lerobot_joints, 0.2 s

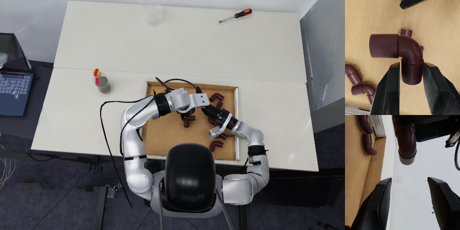R joints -20 -37 8 16 -57 -57 -9, 309 -71 117, 49 87 -3, 2 2 100, 37. L joints -106 31 -83 11 -74 72 -28, 287 -3 114, 4 -24 -97, -96 -27 3, 22. Camera -24 53 1003, 32 0 -95, 5 -100 2
{"right_j1.pos": -20.3, "right_j2.pos": -37.4, "right_j3.pos": 8.3, "right_j4.pos": 16.4, "right_j5.pos": -57.5, "right_j6.pos": -57.3, "right_j7.pos": -9.2, "right_grip.pos": 46, "left_j1.pos": -106.2, "left_j2.pos": 30.6, "left_j3.pos": -82.7, "left_j4.pos": 11.4, "left_j5.pos": -74.3, "left_j6.pos": 72.1, "left_j7.pos": -27.8, "left_grip.pos": 27}

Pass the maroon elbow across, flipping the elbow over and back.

{"right_j1.pos": -20.6, "right_j2.pos": -36.8, "right_j3.pos": 9.0, "right_j4.pos": 16.3, "right_j5.pos": -55.8, "right_j6.pos": -57.5, "right_j7.pos": -8.0, "right_grip.pos": 47, "left_j1.pos": -106.5, "left_j2.pos": 30.8, "left_j3.pos": -82.3, "left_j4.pos": 12.0, "left_j5.pos": -74.7, "left_j6.pos": 72.4, "left_j7.pos": -26.9, "left_grip.pos": 12}
